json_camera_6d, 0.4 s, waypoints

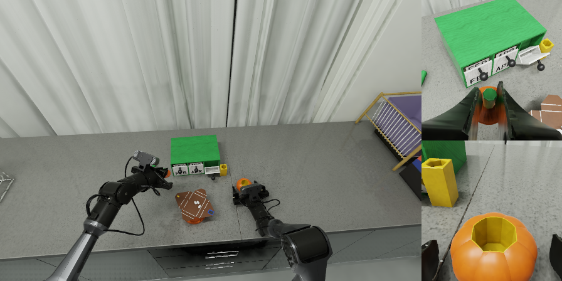R 151 202 932, -24 -48 84, 97 -20 17, 95. L -170 110 759, 37 -15 92, 89 33 -31, 11. Camera 854, 0 -66 -75
{"right": {"position": [0.151, 0.202, 0.932], "rotation": [-0.083, -0.853, -0.515, 0.966, -0.196, 0.168], "gripper": 0.095}, "left": {"position": [-0.170, 0.110, 0.759], "rotation": [0.254, -0.934, -0.253, 0.895, 0.326, -0.306], "gripper": 0.011}}

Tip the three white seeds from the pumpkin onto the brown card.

{"right": {"position": [0.156, 0.213, 0.909], "rotation": [-0.083, -0.853, -0.515, 0.966, -0.196, 0.168], "gripper": 0.096}, "left": {"position": [-0.119, 0.114, 0.776], "rotation": [0.284, -0.917, -0.278, 0.869, 0.369, -0.329], "gripper": 0.000}}
